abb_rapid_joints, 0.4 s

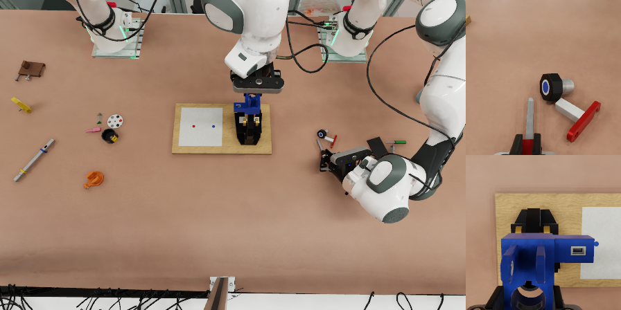R joints 53 37 5 -69 -4 105 57, 409 83 270, 0 -1 -100, 0 -100 1, 46. L joints 21 70 -42 -70 15 84 143, 521 379 30, -73 -22 -64, -29 96 0, 13. Camera 840 27 936, -32 0 -95, -1 100 0
T_ROB_R: MoveAbsJ [52.7,37.1,5.4,-68.5,-3.6,104.7,57.3], vmax, fine, tool0;
T_ROB_R: g_MoveTo 46.0;
T_ROB_L: MoveAbsJ [20.6,69.5,-41.9,-69.6,15.3,84.1,142.8], vmax, fine, tool0;
T_ROB_L: g_MoveTo 13.1;

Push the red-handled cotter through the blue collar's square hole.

T_ROB_R: MoveAbsJ [52.7,37.9,5.3,-68.7,-3.7,105.6,57.3], vmax, fine, tool0;
T_ROB_R: g_MoveTo 6.2;
T_ROB_L: MoveAbsJ [32.1,57.5,-48.3,-86.1,7.8,90.1,133.0], vmax, fine, tool0;
T_ROB_L: g_MoveTo 0.3;
